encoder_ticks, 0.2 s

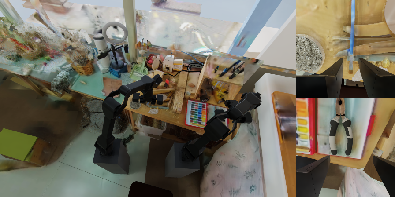R joints -50 96 71 -66 0 -49, 187 -455 171, 0 1 -100, -2 -100 -1, 69. L joints -36 116 84 -57 0 -34, 304 12 111, 0 0 -100, -4 -100 0, 24. Camera -196 -16 1039, 50 3 -86, 6 -100 0
1479,3137,2858,1299,2045,1494,69,1640,3373,3000,1395,2050,1667,24

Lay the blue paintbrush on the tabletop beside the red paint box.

1479,3137,2858,1299,2045,1494,69,1639,3375,2994,1403,2050,1666,24
